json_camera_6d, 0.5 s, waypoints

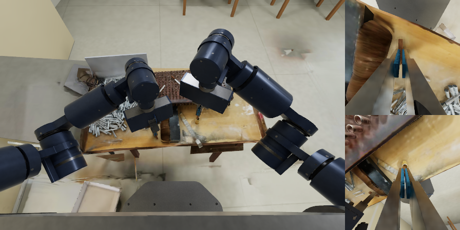R 102 -9 636, -1 50 87, 88 42 -23, 3. L -72 73 668, 7 63 78, -91 35 -21, 4. Base. Head 0 60. Camera 629, 0 -50 -87
{"right": {"position": [0.102, -0.009, 0.636], "rotation": [0.483, -0.755, 0.444, 0.876, 0.424, -0.232], "gripper": 0.003}, "left": {"position": [-0.072, 0.073, 0.668], "rotation": [0.406, 0.692, -0.596, -0.911, 0.355, -0.209], "gripper": 0.004}, "base": [0.000, 0.000, 0.000], "head": [0.000, 1.048]}

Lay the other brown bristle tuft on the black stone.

{"right": {"position": [0.103, -0.001, 0.650], "rotation": [0.482, -0.755, 0.444, 0.876, 0.424, -0.231], "gripper": 0.000}, "left": {"position": [-0.073, 0.070, 0.661], "rotation": [0.407, 0.690, -0.598, -0.911, 0.350, -0.217], "gripper": 0.000}, "base": [0.000, 0.000, 0.000], "head": [0.000, 1.047]}
